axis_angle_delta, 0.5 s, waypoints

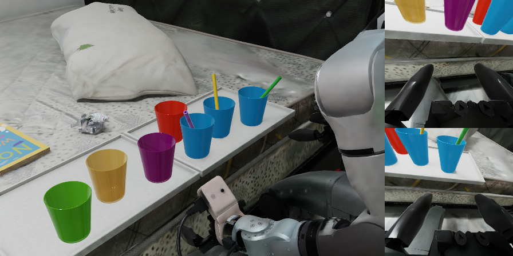R 241 -220 45, 91 0 -42, 4 -100 8, 78. L 238 138 -7, 91 -15 -38, -11 -99 13, 78. Camera -181 583 513, 61 -63 -48, -71 -70 0

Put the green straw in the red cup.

right position: 0.7 -0.1 2.3; rotation: 0.83 -0.28 -0.49 5.4; gripper: 6.9
left position: 1.0 3.6 2.0; rotation: 0.24 0.01 0.97 6.9
